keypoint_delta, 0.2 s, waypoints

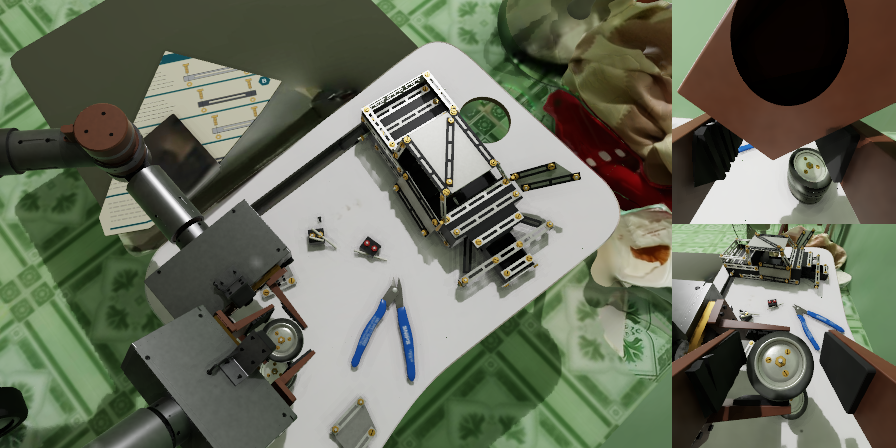R -63 589 51, 56 64 52, 68 0 -73, 56. L -69 617 57, 67 7 -74, -74 0 -67, 48. Camera 719, -1 96 29, 100 1 0

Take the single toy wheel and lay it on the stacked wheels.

R480470481504500495496500501 L501498501505504505491504491
